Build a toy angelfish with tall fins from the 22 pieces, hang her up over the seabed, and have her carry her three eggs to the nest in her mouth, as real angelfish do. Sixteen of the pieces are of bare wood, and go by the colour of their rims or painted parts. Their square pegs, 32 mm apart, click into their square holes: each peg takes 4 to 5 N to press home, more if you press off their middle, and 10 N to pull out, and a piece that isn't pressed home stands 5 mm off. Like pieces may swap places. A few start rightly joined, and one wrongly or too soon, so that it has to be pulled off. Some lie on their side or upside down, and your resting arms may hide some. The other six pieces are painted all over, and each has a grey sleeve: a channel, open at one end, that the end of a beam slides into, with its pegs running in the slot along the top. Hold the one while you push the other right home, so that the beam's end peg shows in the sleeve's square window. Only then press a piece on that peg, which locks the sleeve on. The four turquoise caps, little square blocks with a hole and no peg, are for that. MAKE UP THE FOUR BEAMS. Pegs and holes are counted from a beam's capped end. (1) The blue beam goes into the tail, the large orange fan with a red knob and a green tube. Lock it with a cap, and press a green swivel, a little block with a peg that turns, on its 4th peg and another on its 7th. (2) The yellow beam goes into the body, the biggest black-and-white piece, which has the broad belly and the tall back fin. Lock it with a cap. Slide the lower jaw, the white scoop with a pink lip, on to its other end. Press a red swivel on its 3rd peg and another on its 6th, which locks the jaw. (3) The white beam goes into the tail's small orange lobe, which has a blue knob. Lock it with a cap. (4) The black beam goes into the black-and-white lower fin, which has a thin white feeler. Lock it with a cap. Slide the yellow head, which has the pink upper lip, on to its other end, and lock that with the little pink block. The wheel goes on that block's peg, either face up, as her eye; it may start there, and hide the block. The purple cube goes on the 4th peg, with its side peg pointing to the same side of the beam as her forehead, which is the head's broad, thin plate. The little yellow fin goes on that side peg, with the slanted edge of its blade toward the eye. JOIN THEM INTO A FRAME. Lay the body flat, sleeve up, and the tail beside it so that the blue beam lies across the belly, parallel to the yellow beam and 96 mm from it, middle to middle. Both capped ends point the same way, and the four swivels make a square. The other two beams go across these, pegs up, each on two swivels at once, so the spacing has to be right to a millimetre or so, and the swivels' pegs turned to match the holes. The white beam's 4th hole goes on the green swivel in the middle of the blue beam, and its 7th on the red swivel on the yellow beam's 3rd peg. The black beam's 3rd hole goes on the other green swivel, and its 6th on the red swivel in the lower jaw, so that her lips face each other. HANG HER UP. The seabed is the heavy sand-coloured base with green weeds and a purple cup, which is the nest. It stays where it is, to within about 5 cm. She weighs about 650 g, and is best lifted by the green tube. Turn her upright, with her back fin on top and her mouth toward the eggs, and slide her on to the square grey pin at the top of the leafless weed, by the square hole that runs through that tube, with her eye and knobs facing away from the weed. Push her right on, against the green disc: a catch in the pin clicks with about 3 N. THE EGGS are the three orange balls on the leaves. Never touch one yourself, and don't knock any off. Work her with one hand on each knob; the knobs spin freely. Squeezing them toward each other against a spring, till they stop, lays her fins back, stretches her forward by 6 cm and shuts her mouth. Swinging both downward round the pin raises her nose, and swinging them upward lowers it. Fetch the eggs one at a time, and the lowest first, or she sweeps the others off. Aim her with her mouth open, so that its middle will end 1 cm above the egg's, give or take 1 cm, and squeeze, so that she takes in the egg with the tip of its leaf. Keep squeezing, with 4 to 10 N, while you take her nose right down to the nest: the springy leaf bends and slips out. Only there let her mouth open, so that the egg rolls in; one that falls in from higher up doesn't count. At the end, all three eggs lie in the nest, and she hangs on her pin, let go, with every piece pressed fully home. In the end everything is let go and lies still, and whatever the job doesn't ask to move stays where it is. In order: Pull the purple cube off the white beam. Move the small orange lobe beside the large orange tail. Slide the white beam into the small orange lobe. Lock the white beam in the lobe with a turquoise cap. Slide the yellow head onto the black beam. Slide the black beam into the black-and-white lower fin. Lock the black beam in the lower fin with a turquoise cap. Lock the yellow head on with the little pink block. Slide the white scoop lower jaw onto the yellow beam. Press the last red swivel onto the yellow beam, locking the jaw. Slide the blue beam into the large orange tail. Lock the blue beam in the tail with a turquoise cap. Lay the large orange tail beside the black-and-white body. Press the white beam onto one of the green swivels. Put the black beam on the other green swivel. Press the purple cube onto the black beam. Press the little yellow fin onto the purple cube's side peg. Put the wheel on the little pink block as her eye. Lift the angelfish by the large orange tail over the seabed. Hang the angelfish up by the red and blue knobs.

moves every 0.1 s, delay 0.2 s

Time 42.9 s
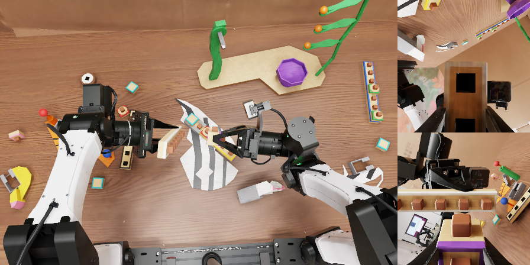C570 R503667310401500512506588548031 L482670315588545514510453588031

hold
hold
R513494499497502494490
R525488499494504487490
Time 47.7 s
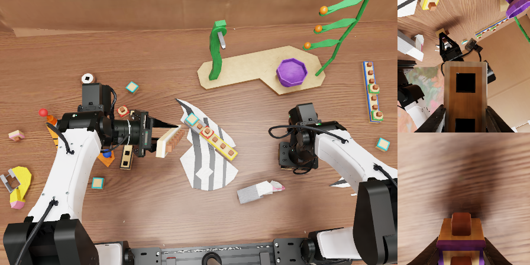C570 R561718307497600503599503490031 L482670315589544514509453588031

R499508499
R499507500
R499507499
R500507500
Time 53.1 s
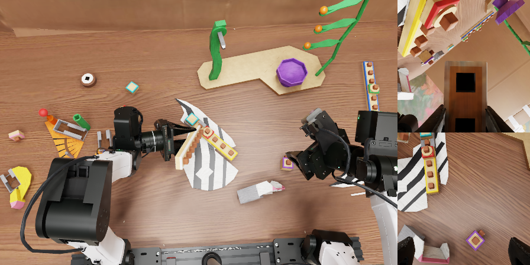C570 R553668306454575547573502568077 L493695323594525524497437578031

R460462492524477508500 L503505493
R456471489523476508500 L502503496
R456484484519477508500 L501502498
R456493482515478508500
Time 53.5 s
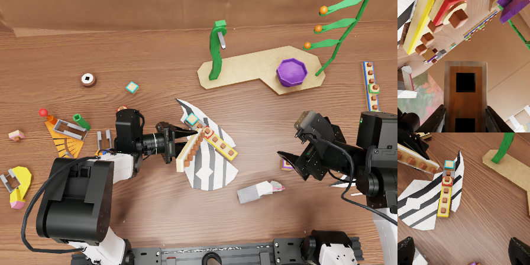C570 R543659306439560552557487581077 L494696321594525523497439579031

R458495482514479507500 L500502499
R459495482514480507500
R460495482513480507500
R461496482512480507500
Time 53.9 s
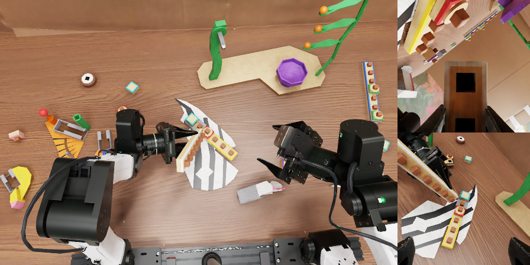C570 R527658303423544546536471589077 L494696321594525523497439579031

R462496482512480507500
R463497482512480506500
R463499482512480506500
R463501482513480505500
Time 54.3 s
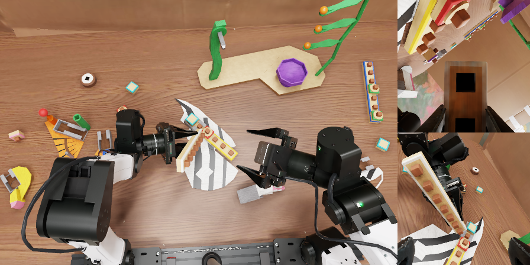C570 R516656299413532537522459588077 L494696321594525523497439579031

R464504482513480504500
R477504486508486502500
R482509488508487502500
R483508490510486503500
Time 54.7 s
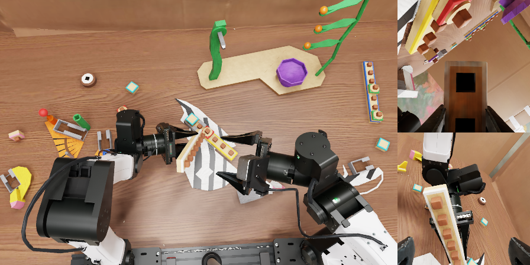C570 R504657296405523523508446584077 L494696321594525523497439579031

R484512489509486502500
R486513490505489500500
R488509491504491501500
R489507493503493501500
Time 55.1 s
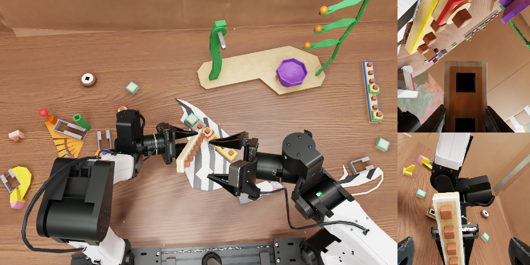C570 R499661295403519515501439580077 L494696321594525523497439579031

R493505494501495500500
R494504494501496500500
R494502496501497500500
R493504497
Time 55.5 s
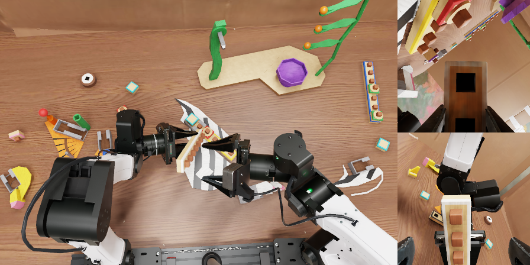C570 R496663294402518512498439579077 L494696321594525523497439579031

R492505498
R493504499
R496503499
R499501499
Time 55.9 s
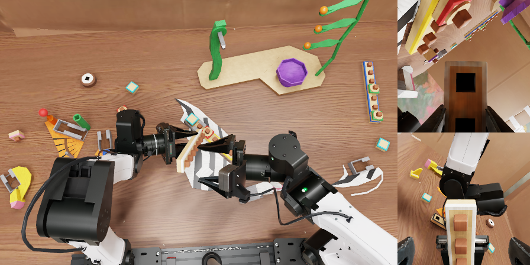C570 R494664294402518510497438579077 L494696321594525523497439579031

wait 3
R499499498
R499499498
hold
hold
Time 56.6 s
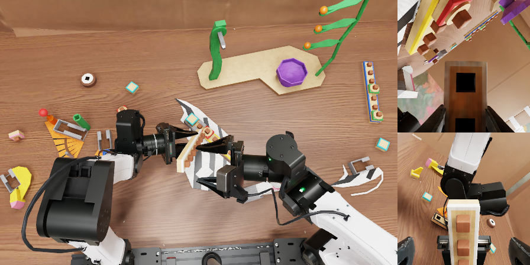C570 R494665294402519510497438579077 L494696321594525523497439579031

hold
R497504505501500502500
R493509510501500503500
R494513509
R492513505496500499500
R490505503
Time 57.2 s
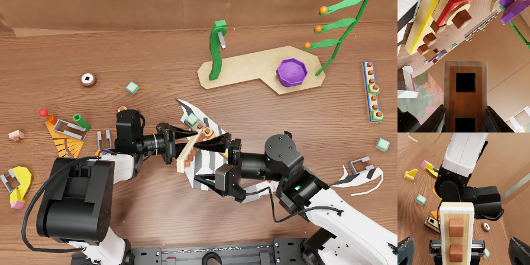C570 R492666296402516511498436577077 L494696321594525523497439579031

R488503503
R491500504
R492496505
R491494506
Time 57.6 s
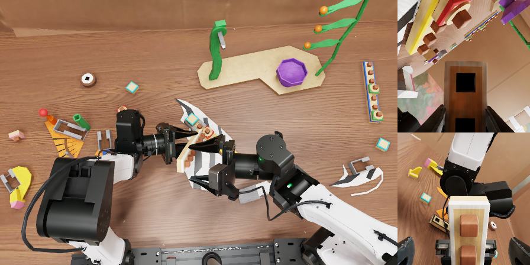C570 R489669296402517509497438579077 L494696321594525523497439579031

R489493506
R490492506
R491489507
R490487508502501502500
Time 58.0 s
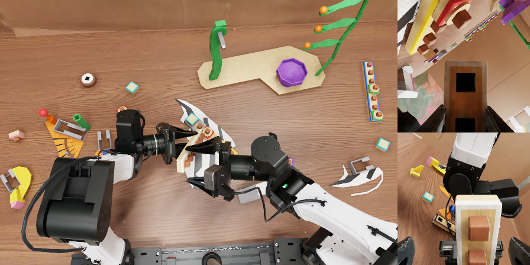C570 R487671295402518509496439579077 L494696321594525523497439579031

R491486508503501502500
R492485508503500503500
R493485507503500503500
R494486507502500503500
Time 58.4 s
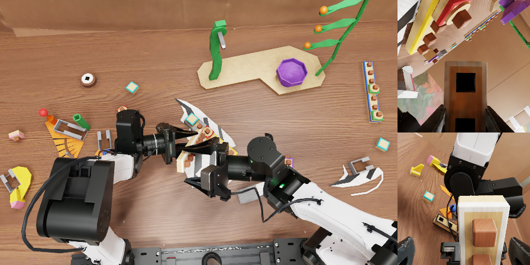C570 R486672296402519510496439579077 L494696321594525523497439579031

R494485506502500503500
R495485506502500503500
R495485506502500502500
R495486506502500502500
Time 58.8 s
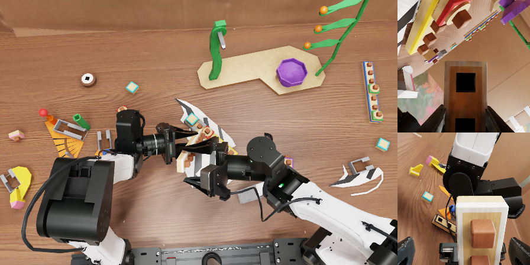C570 R486672296402518510497439579077 L494696321594525523497439579031

R495485506503500503500
R495486506502500502500
R495486506502500502500
R495486506502500502500
R495486506502500502500
R495486506502500502500
R495487506502500502500
R496491504
R498496502
R499498502
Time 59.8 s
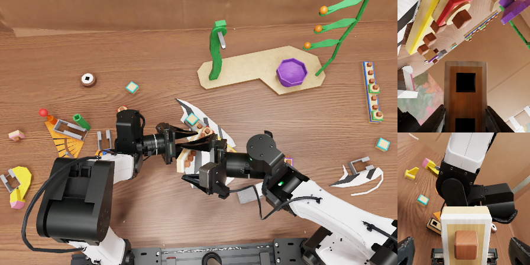C570 R485669297402516510498437578077 L494696321594525523497439579031

R499498502
R499498502
R499498502
R499498502
R499498501
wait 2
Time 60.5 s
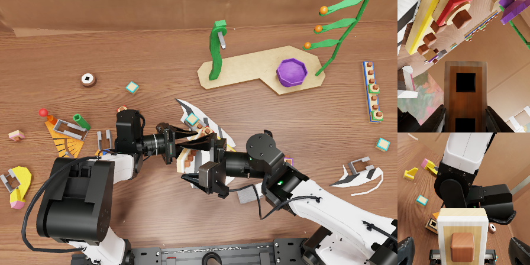C570 R485668297402516510498437578077 L494696321594525523497439579031

R500499500500500500460
R500499501500500500460
R500499501500500500460
R500499500500500500462
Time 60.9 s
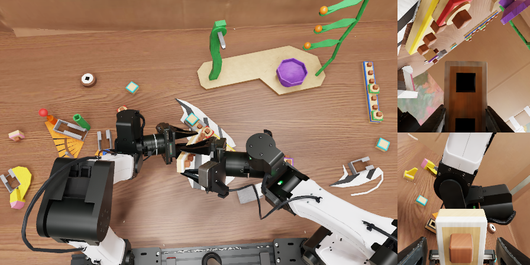C570 R485668297402516510498437578038 L494696321594525523497439579031

R500499500500500500470
R500499501500500500470
R500499501500500500470
hold
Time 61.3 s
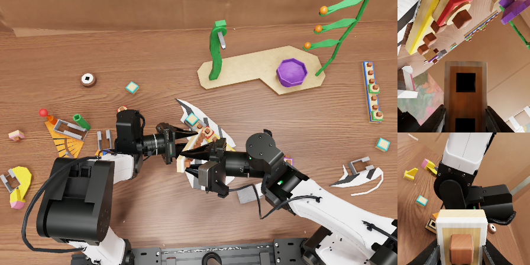C570 R485668297402516510498438578031 L494696321594525523497439580031

hold
hold
hold
L500500500500500500520
L500500500500500500520
L500500500500500500517
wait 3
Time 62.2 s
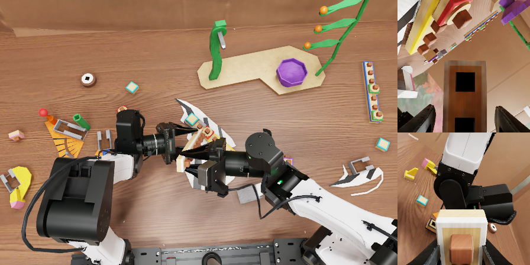C570 R484668297402517510497438578031 L494696321594525523497439580050

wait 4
L485489501503500501500
L469479503505501501500
L463467508513504507512
R500499502 L465460514523507512512
R500499502 L467466517532511517506
L463479519533512521500
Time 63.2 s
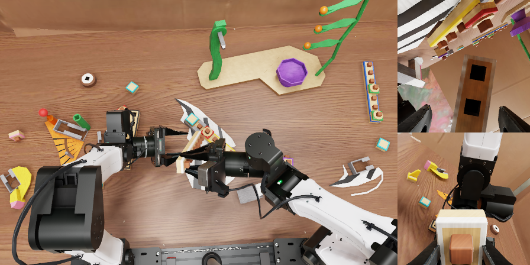C570 R484669297402517509496439579031 L485694317593534516502454589061

L459491518530512523500
L458501517526512525500
L457508514521512526500
L456510512517512526500
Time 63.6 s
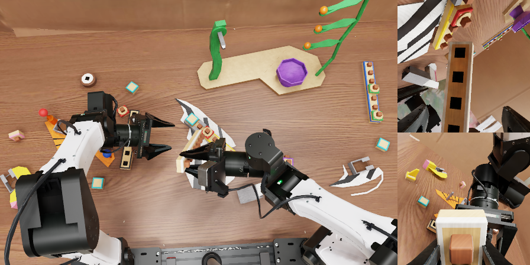C570 R484668297402517509497438579031 L474688321586549514522440577061

L454509511515511526500
L453510511513511526500
L452507510511511526500
L452506511510510526500
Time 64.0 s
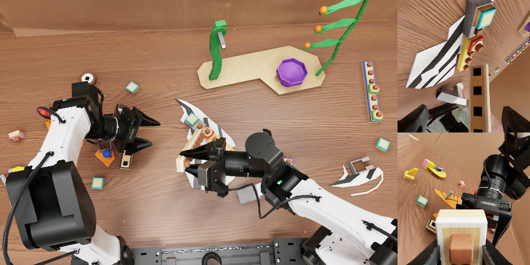C570 R484668297402516510497438578031 L462690323573567512545439566061

L451504511510510526500
L451503510509509526500
L450503509509509526500
L450502508508509526500
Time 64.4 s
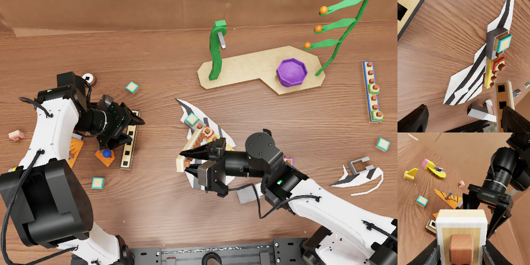C570 R484668297402516510498438578031 L448691326554583513567448554061

L449502508507509526500
L449502509508509526500
L449505509508508526500
L448506509508508527500
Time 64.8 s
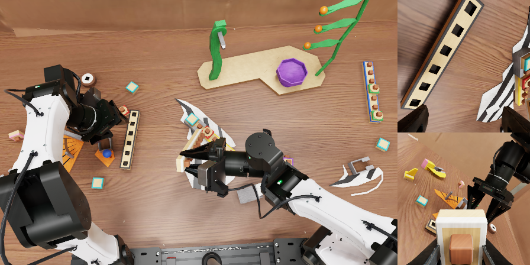C570 R484668297402516510498438578031 L438692327537592515580461545061

L454512506507508527500
L459520502506508526500
L471526495504507525500
L481523493503506522500
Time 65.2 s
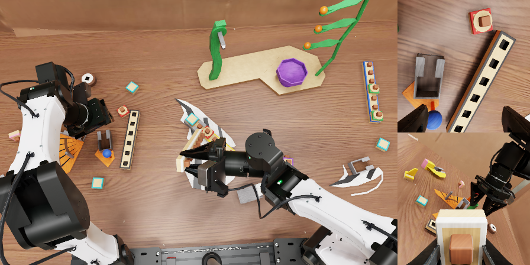C570 R484668297402516510498438578031 L426698332515596522591478534061

L487515492503505520500
L491502496503504514500
L491498497503502511500
L491498500503501508500
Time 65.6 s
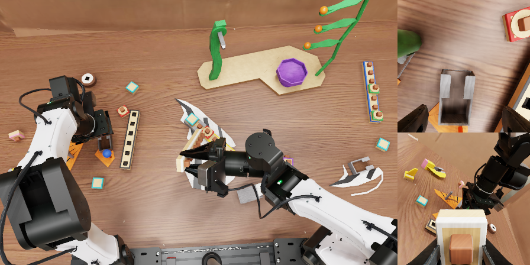C570 R484668297402516510498438578031 L422708330500597523596494528061

L493500499503500507500
L495498499502500506500
L495498498502500505500
L495498500502500504500
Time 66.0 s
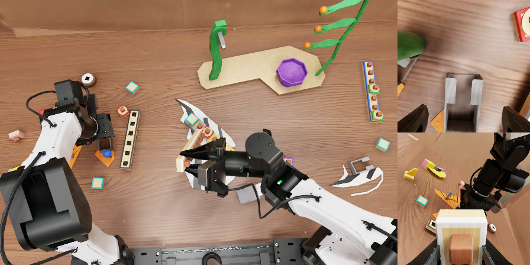C570 R484668297402516510498438578031 L422710330496597524596497527061

L495500500502500503500
L495501500501500503500
L496502498
L496501498
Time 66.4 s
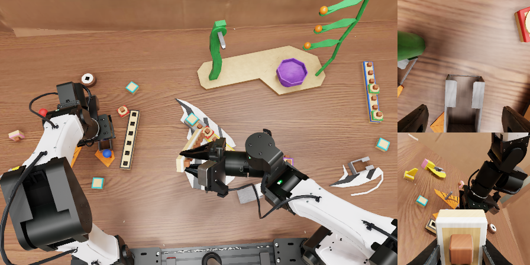C570 R484668297402516510498438578031 L421712330495596526596497527061

L496501498
L496500498
L496500498
L496500498
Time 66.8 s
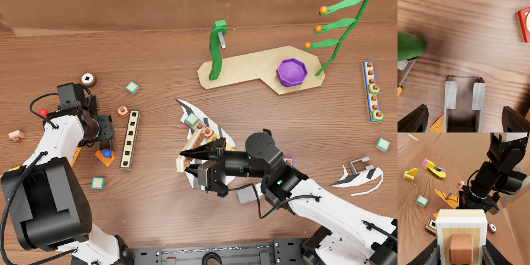C570 R484668297402516510498438578031 L421712330495596526596498527061

L495499499
L495499498
L496499499
L497499499
L497499499
L497499499
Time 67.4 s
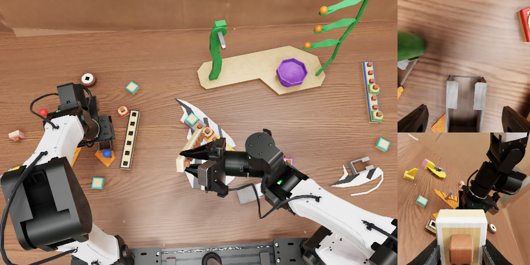C570 R484668297402516510498438578031 L421712330494596526596499527061

L497499499
L497499499
L497499499
L498499499
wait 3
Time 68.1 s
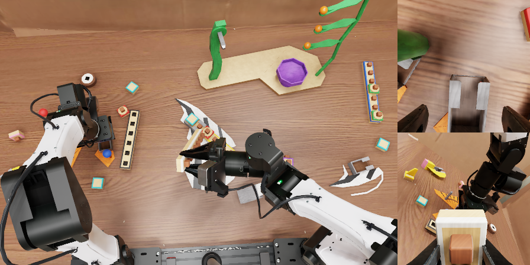C570 R484668297402516510498438578031 L421712329493597525596500527061

hold
L501502502500503500500
L503505505500506501500
L503511504500506501500
L503516502499504500500
L503518498497502499500
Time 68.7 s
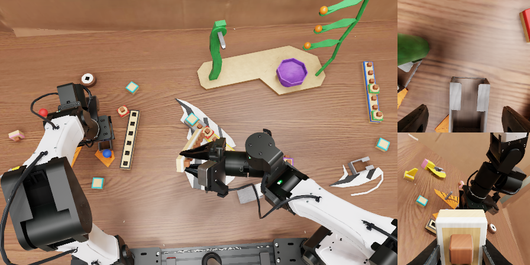C570 R484668297402516510498438578031 L420712331493596528597501523061

L503517497497501499500
L503515498
L503515498
L503514497
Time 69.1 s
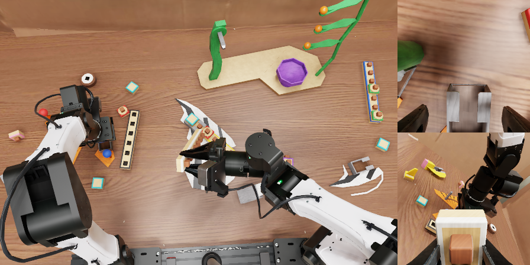C570 R484668297402516510498438578031 L420716331493596528597501522061

L503513498
L503512498
L503511498
L503510498
